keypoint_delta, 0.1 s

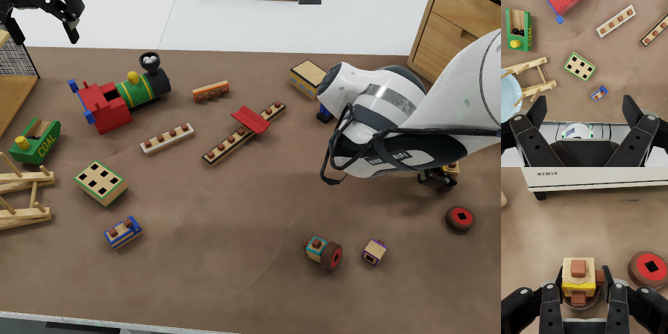R 384 664 484, 77 62 -15, -18 0 -98, 43. L -337 359 540, 2 100 -4, 100 -2 -5, 88. Camera 703, -3 79 61, 100 4 0

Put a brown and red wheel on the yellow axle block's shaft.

R500514499485509459500509538
